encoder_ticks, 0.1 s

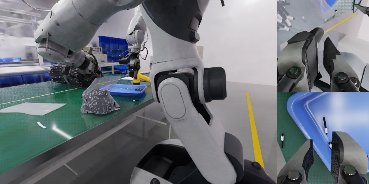R joints 25 -84 -52 -115 12 11 31, 237 -33 133, -4 13 -99, 99 -9 -5, 18. L joints 125 -44 -106 -108 -20 -11 -64, 222 258 182, 24 -83 -50, 13 -49 86, 0. Camera -302 691 273, 55 -79 -26, -82 -57 0
2337,1087,1459,736,2190,2171,2405,18,3473,1550,842,820,1819,1923,1316,0

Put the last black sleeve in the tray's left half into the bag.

2310,1067,1414,756,2151,2169,2399,19,3473,1550,842,820,1819,1923,1316,0
